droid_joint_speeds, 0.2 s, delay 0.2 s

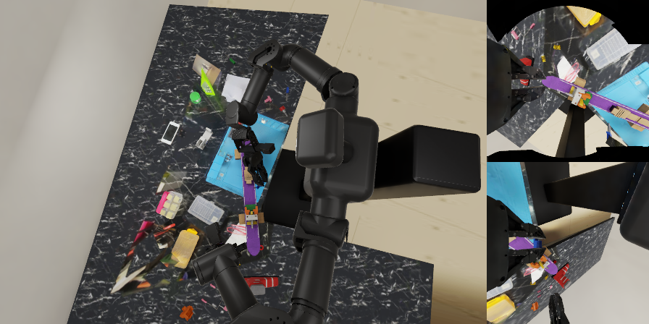R joints 110 -140 -77 -108 -10 -24 44, 184 82 169, -52 63 -58, 42 78 46, 26. L joints 20 125 -1 -127 80 55 -34, 221 375 194, -31 -10 -94, -72 -62 31, 19. Camera 245 211 1259, 4 -19 -98, -98 -21 0

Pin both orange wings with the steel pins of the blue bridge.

[0.17, -0.11, -0.08, -0.05, -0.44, 0.44, -0.27, 0.83, 0.00, 0.00, 0.00, 0.00, 0.00, 0.00, 0.00, 0.82]
